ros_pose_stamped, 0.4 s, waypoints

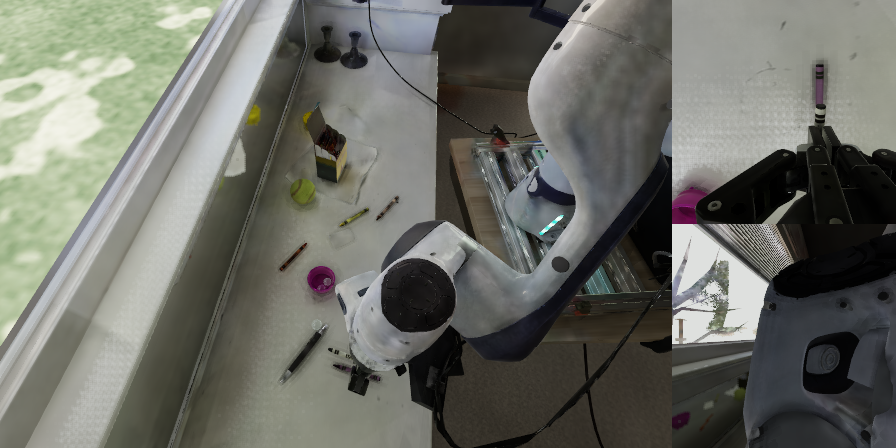R 468 337 71, 10 -2 -99, 39 92 2, 6. Camera 517 452 721, -3 -52 -85, -100 6 0
pose: {position: {x: 0.4682, y: 0.3374, z: 0.0713}, orientation: {x: 0.199, y: 0.979, z: 0.000, w: 0.053}}
gripper: {position: 0.0061}

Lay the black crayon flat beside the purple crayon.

pose: {position: {x: 0.4716, y: 0.3807, z: 0.0475}, orientation: {x: 0.185, y: 0.981, z: -0.012, w: 0.051}}
gripper: {position: 0.0000}
